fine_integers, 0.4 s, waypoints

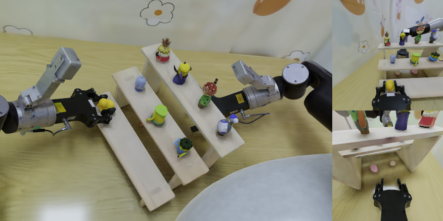R 413 -85 34, -8 87 -48, 100 9 1, 51. L 426 137 70, 39 -83 -39, -91 -42 0, 31. Camera 4 202 701, 52 -26 -81, -15 -96 22
41283,-8490,3438,-14847,-16309,-8819,5146,42622,13710,6962,18698,-11950,12340,3141

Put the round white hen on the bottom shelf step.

41284,-8497,3428,-14851,-16297,-8826,5106,42724,13806,6895,18698,-11950,12340,4994
